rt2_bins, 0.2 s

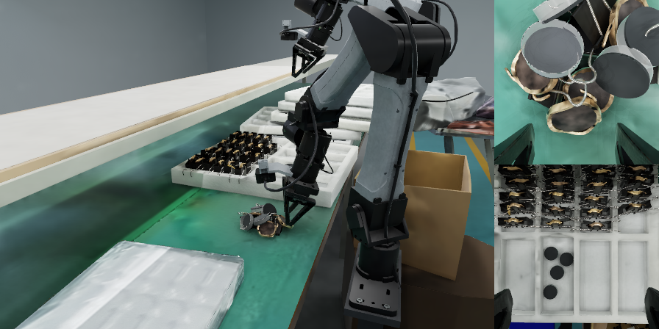R 269 -277 315, 45 -2 -89, -1 -100 1, 98. L 194 84 37, 27 11 -96, 32 -95 -1, 61. Camera 1 836 411, 34 -88 -32, -93 -36 -1

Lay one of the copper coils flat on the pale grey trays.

0 128 128 128 128 128 128 0 130 129 123 128 128 128 99
